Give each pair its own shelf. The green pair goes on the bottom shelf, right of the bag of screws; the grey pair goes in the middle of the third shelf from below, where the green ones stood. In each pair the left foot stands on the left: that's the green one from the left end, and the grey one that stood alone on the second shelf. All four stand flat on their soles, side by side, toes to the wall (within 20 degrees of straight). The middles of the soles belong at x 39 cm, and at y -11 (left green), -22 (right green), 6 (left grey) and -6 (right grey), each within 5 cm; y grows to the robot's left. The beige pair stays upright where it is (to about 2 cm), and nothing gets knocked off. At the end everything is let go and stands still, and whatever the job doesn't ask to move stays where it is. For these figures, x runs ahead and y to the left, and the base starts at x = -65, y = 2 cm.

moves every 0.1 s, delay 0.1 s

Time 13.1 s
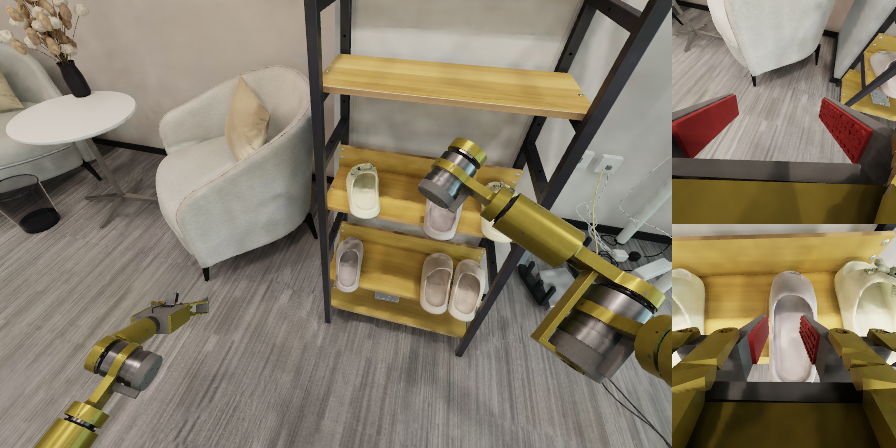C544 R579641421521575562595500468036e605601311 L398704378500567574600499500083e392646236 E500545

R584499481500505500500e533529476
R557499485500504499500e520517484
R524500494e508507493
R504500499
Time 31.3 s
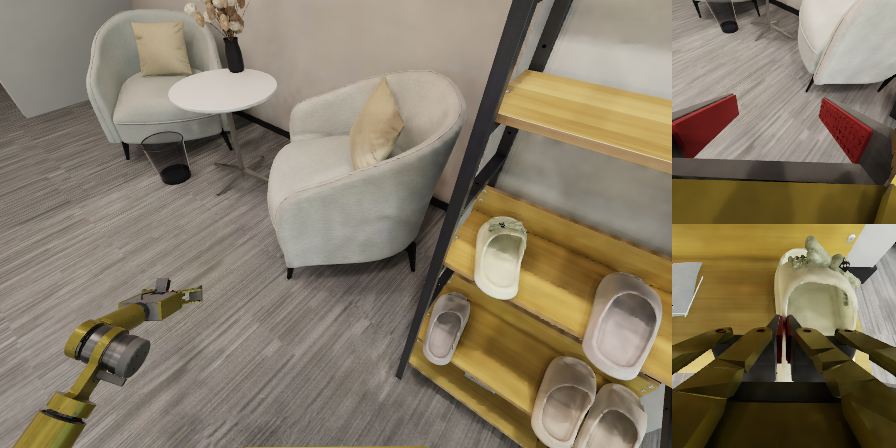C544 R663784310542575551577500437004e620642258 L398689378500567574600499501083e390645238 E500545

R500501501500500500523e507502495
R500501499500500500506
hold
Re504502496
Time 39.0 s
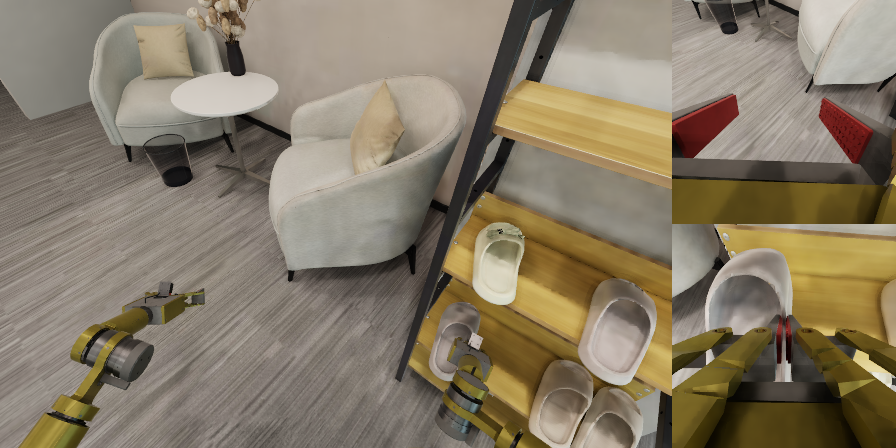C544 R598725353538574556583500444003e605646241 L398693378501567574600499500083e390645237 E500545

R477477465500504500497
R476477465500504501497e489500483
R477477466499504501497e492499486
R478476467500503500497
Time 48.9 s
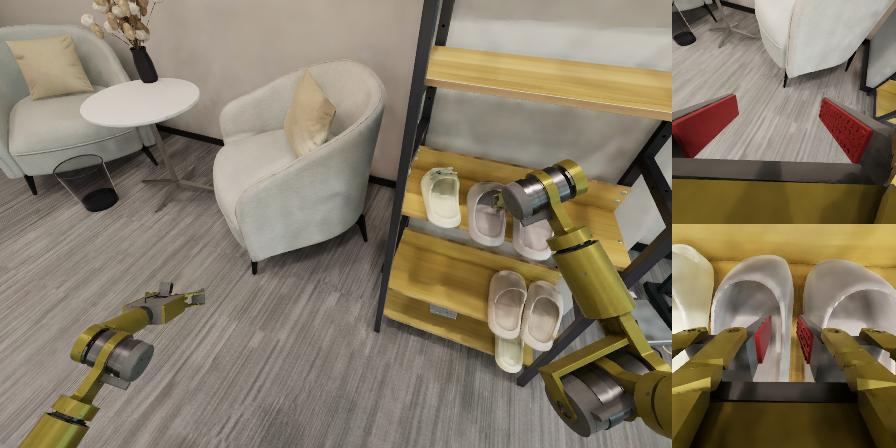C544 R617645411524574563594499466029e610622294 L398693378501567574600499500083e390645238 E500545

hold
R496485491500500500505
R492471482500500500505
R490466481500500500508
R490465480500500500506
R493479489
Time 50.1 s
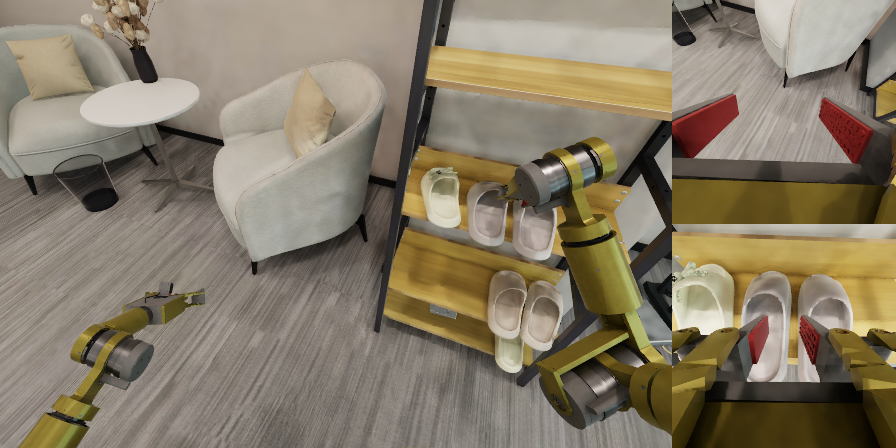C544 R612630402523574563594499467036e608618298 L398693378501567574600499500083e390645237 E500545

R428502540499483501500e502472524
R445503528498488500500e500476520
R477500511499495499500e500488509
R497499502
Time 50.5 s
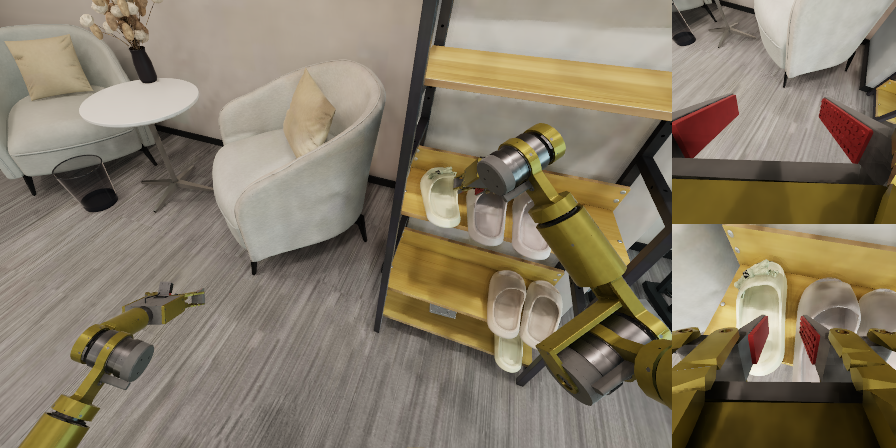C544 R588632415510576565599500485036e608610304 L398693378501567574600499500083e390645238 E500545

hold
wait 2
R500504504
R501508508
R502510509
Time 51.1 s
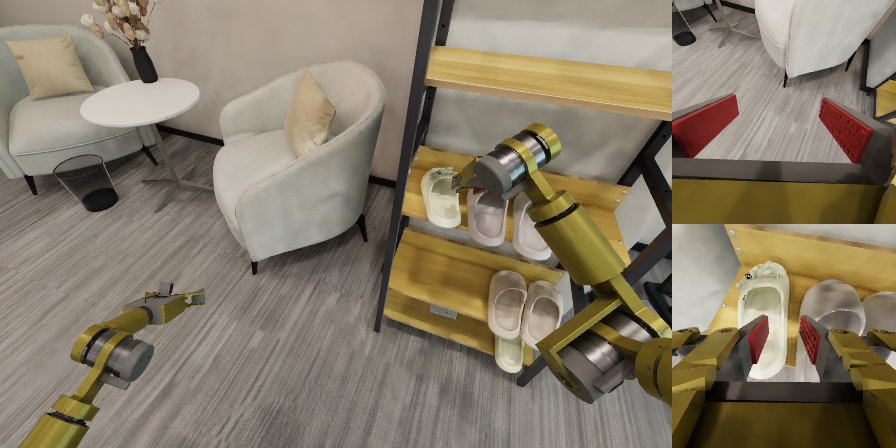C544 R588633416510576565599499485036e608610305 L398693378501567574600499500083e390645238 E500545

R502511509
R502511509
R502509508
R502509508
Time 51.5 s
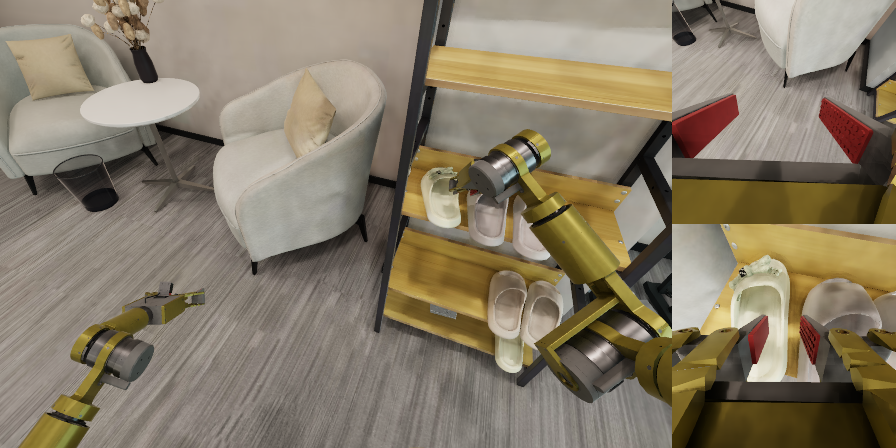C544 R589637420510576565599499485036e608610305 L398693378501567574600499500083e390645238 E500545

R501509508
R501510508
R502510509
R502510509
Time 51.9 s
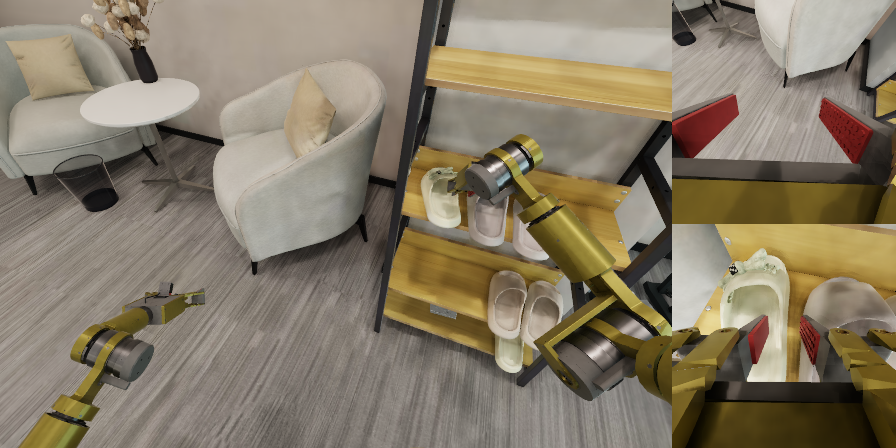C544 R590641424511575565599499485036e608609306 L398693378501567574600499500083e390645238 E500545

R502509508
R501507507500499500500
R501506506
R501505505
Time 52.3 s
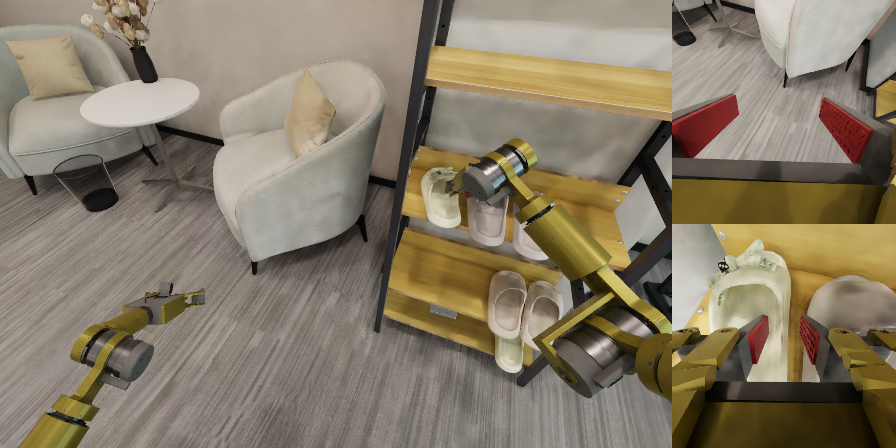C544 R590645427510575565599499486036e608608306 L398693378501567574600499500083e390645238 E500545

R501504503
R500502501500500500464
R500500500500500500464
R500500500500500500475
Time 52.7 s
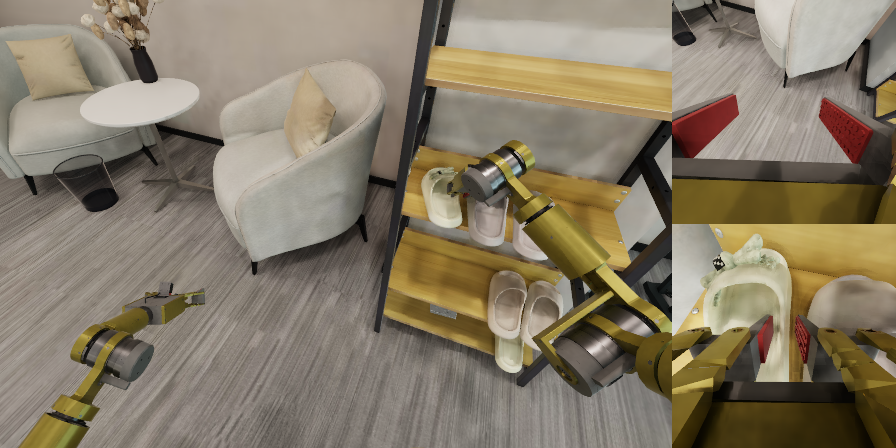C544 R590646429510575565599499486016e608608306 L398693378501567574600499500083e390645238 E500545

R501500500500500500493
R500500500500500500494
R500500500500500500494
hold
R499487497
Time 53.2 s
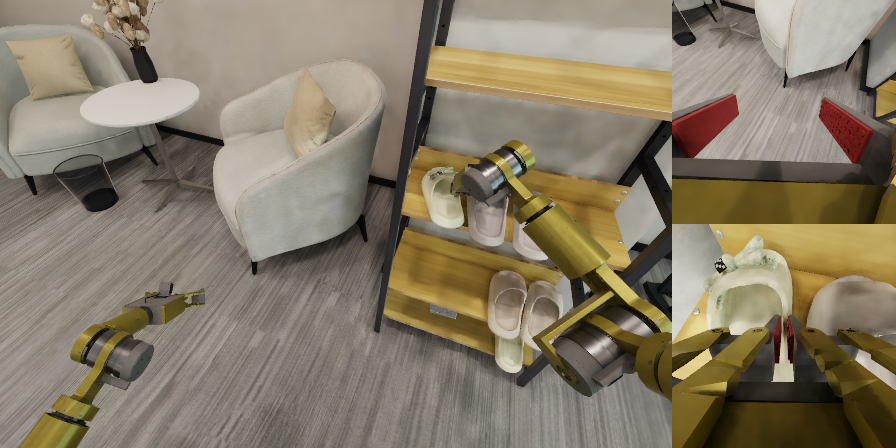C544 R590646429510575565599499486006e608608306 L398693378501567574600499500083e390645238 E500545

R497474493
R493471483508502498495
R490476473515504495495
R488480467516505495495
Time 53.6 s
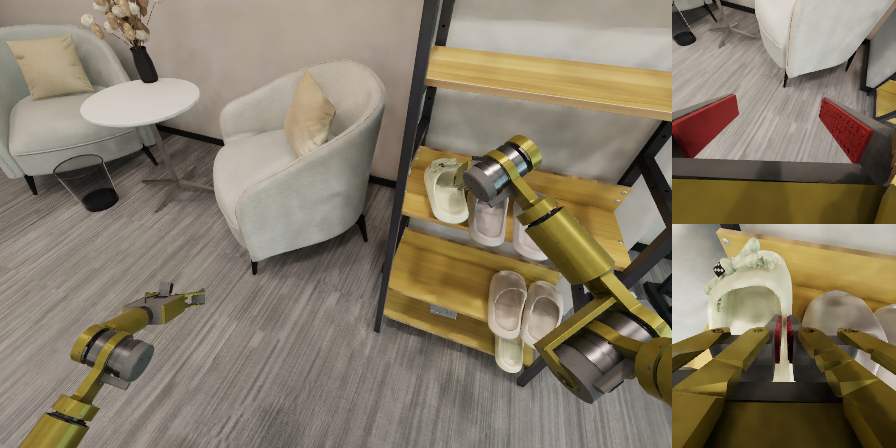C544 R588636423513569571599498483005e608612304 L398693378501567574600499500083e390645238 E500545

R488485466515505495495
R488482468516504494495
R488481467516504494495
R488481467516504495495
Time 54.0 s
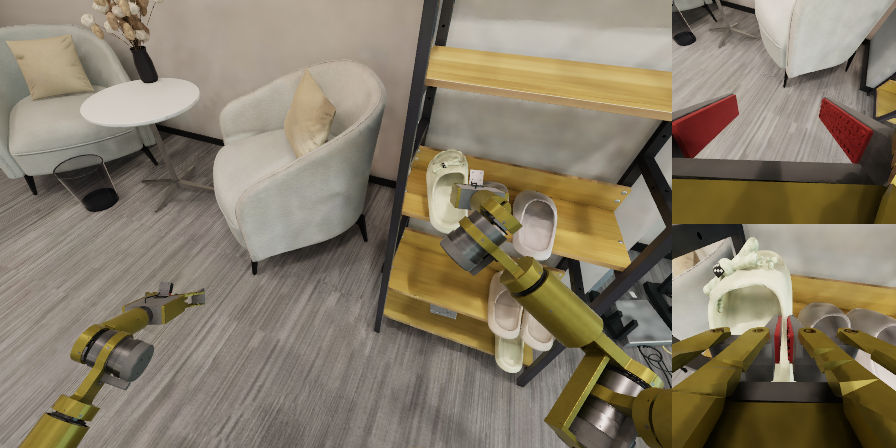C544 R584627410525548584597494475005e607626291 L398693378501567574600499500083e390645238 E500545

R488481467516505495495
R488481466516505494495
R487481467516504494495
R488481467516504494495e485518470
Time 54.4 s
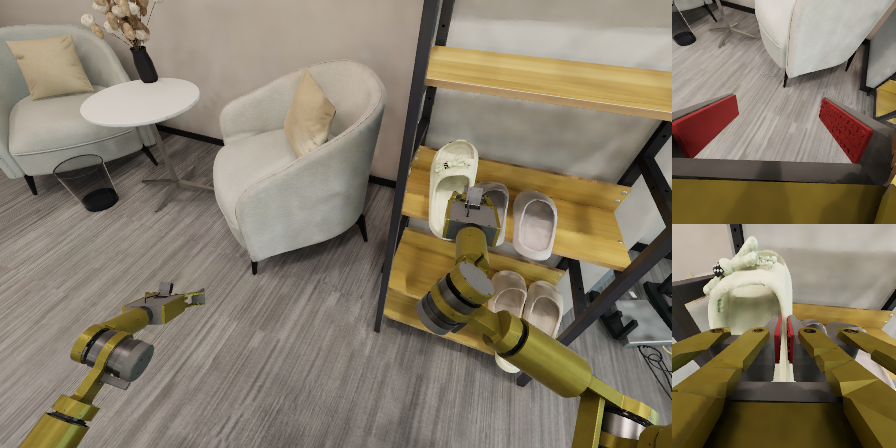C544 R579617395534523591594494466006e605634281 L398693378501567574600499500083e390645238 E500545

R488481467516505494495e481518467
R488482467516505495495
R488482468515504495495
R489480467516505494495e486509477
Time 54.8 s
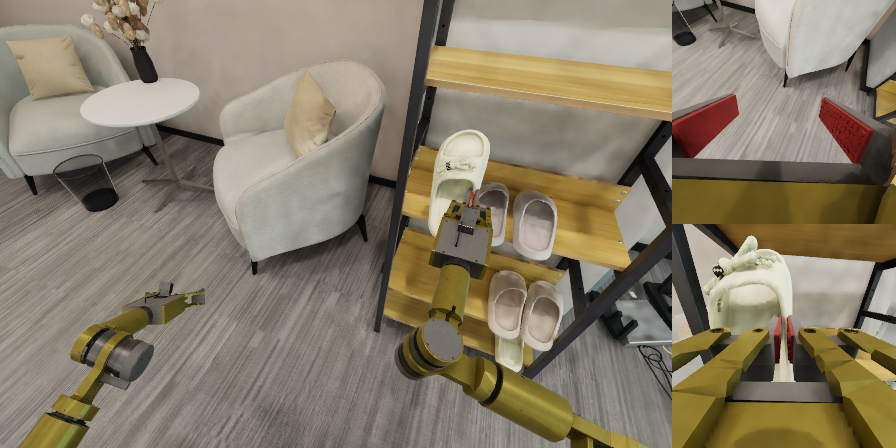C544 R575608381542496591591496458006e600640270 L398693378501567574600499500083e390645237 E500545

R489479467517505494495e483509475
R489482467516505495495
R489481468515505495495
R493489482508502497495e492502491
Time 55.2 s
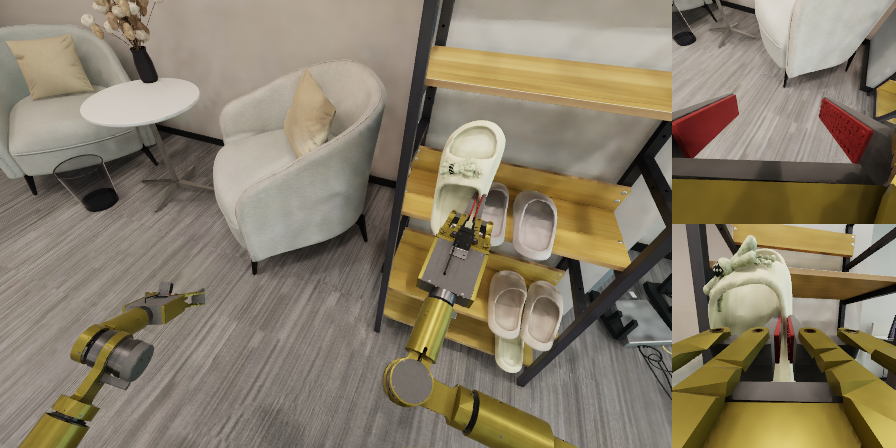C544 R570598367547470583587499450006e595642264 L398693378501567574600499500083e390645237 E500545

R497497496e495502491
hold
hold
hold
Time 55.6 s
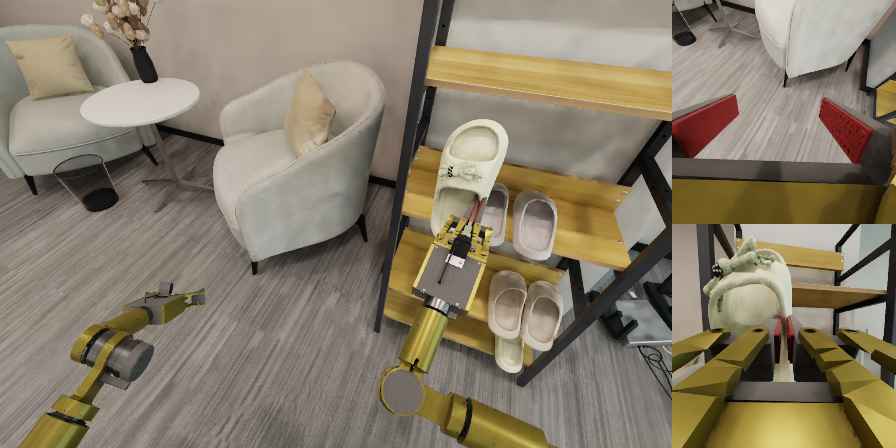C544 R569597364547466581586500449006e594643261 L398693378501567574600499500083e390645237 E500545

R499506502e501500499
R498523507497497500495e505502493
R497547512493494500494e511505485
R498574513489493501495e514506478
R501598510485491503495e517507473
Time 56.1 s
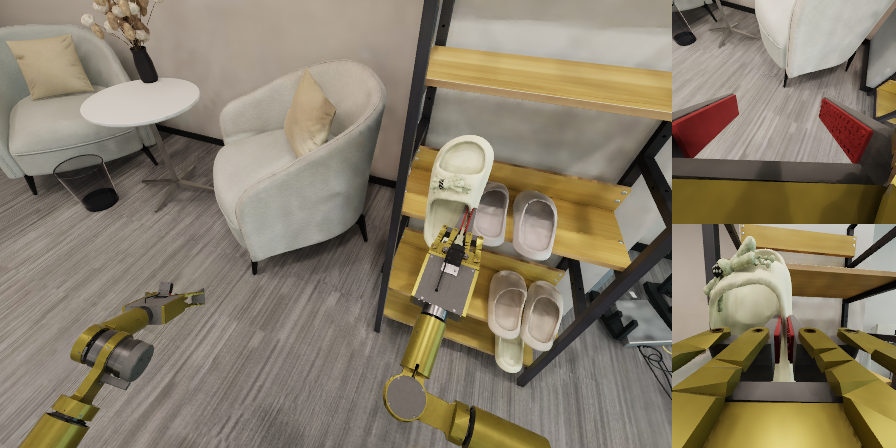C544 R567611367543472586589498455006e597644257 L398693378501567574600499500083e390645237 E500545

R506620502481491505495e522507467
R515637488478493507495e522505464
R525650471476494509495e525503461
R537657451474497511495e527500458
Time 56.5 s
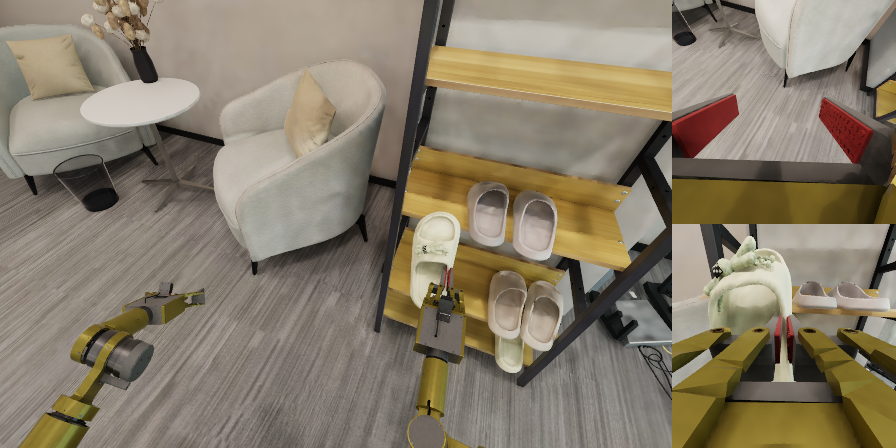C544 R571665366532502595595497468005e605646244 L398693378501567574600499500083e390645238 E500545

R549656430472501512495e527497458
R532587453484502507495e516497476
R537581443484504507495e515496477
R554612411478508512495e521492467
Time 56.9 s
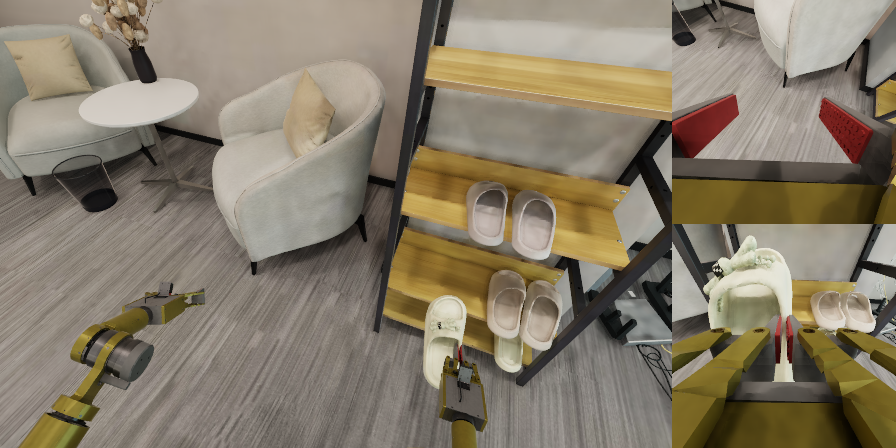C544 R587718344529537588595501468005e615646229 L398693378501567574600499500083e390645238 E500545

R540573435485505506495e515494477
R540558434486506505496e514493480
R556575405482512509496e518490474
R564571392481513506496e518488473
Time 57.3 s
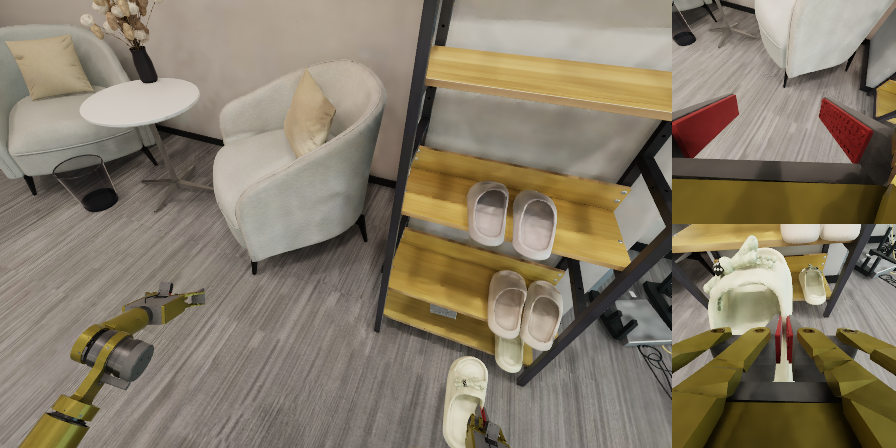C544 R607753311532562572590504457004e621643219 L398693378501567574600499500083e390645238 E500545

R552549411485511505496e515490479
R539531433490509503496e511492484
R524516460494506501496e506495491
R509505485498502501496e503498497
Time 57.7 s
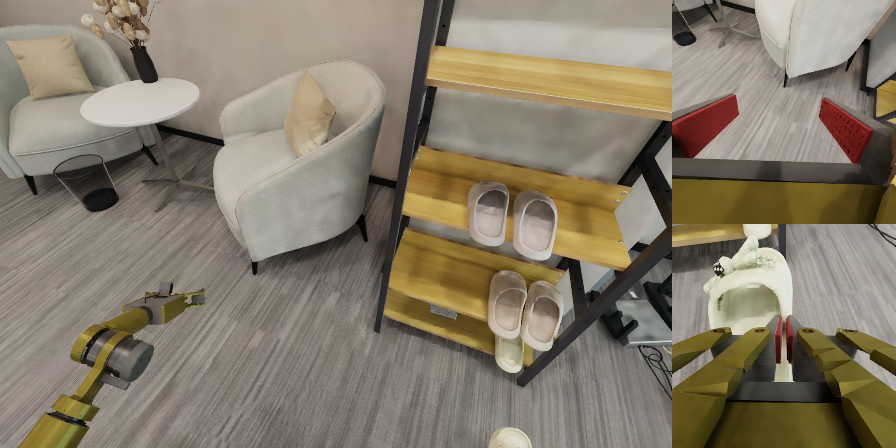C544 R627773277537577552582500443004e627639211 L398693378501567574600499500083e390645237 E500545

R502500498
hold
hold
hold
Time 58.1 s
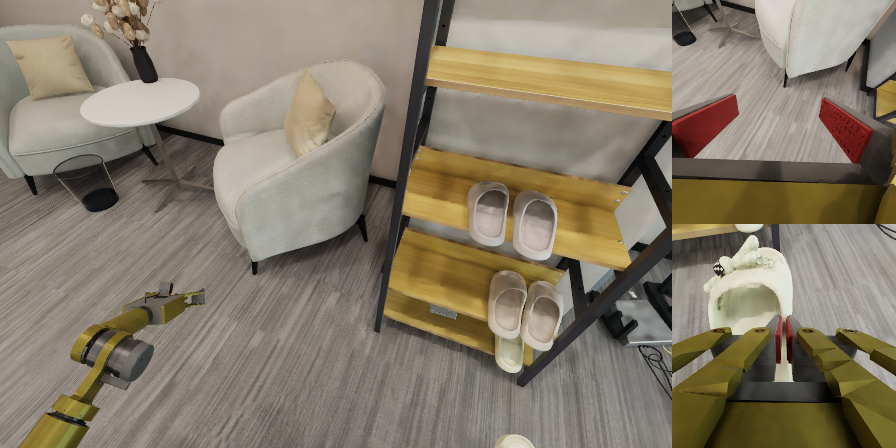C544 R628773275537577552581500442004e628639211 L398693378501567574600499500083e390645238 E500545

B504497504
B508494509
B512491513
B515489515
B515488517
B515488517
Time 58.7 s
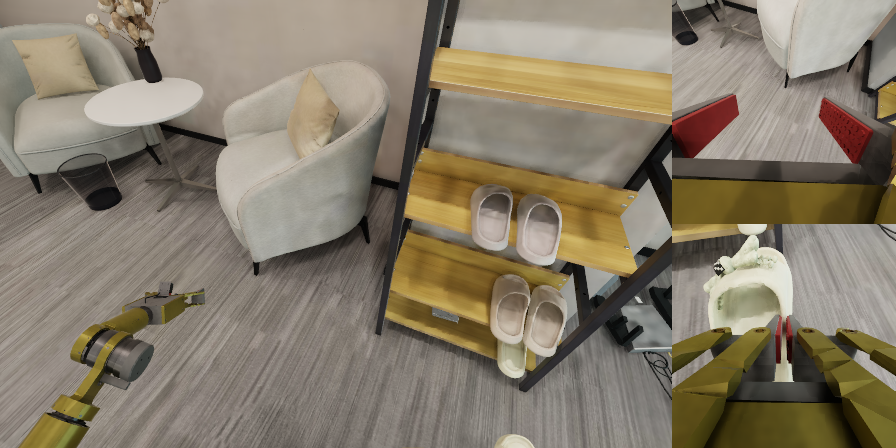C544 R628773275537577552581500442004e628639210 L398693378501567574600499500083e390645237 E500545

B515488517
B515488518
B515488518
B515488518
